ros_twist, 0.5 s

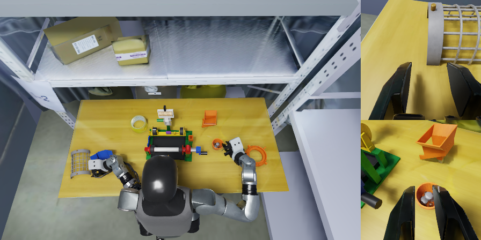R 276 -282 176, 76 39 -51, 44 -90 -4, 17. L 166 405 35, -20 83 -52, 97 23 -1, 38. Camera -82 -38 1116, 46 -2 -89, 0 -100 2

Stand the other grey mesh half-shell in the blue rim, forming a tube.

right_twist: {linear: {x: 0.000, y: 0.000, z: 0.002}, angular: {x: 0.00, y: 0.00, z: 0.00}}
right_gripper: {position: 0.017}
left_twist: {linear: {x: 0.001, y: 0.000, z: 0.001}, angular: {x: 0.02, y: 0.00, z: 0.02}}
left_gripper: {position: 0.038}
